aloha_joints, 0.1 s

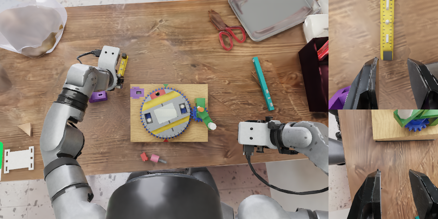R joints -74 -115 97 -33 38 -3 35, 183 -195 141, 21 45 -87, 98 -11 17, 31. L joints -73 40 -52 41 -77 65 12, 385 146 52, 37 -11 -92, -25 -97 2, 32. Camera 106 9 737, 24 -1 -97, -5 -100 0
[-1.273, 0.697, -0.906, 0.712, -1.337, 1.130, 0.215, 0.40, -1.284, -2.006, 1.694, -0.570, 0.666, -0.044, 0.617, 0.38]

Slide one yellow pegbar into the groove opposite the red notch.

[-1.280, 0.695, -0.921, 0.724, -1.318, 1.126, 0.201, 0.40, -1.228, -2.021, 1.789, -0.519, 0.779, -0.096, 0.512, 0.40]
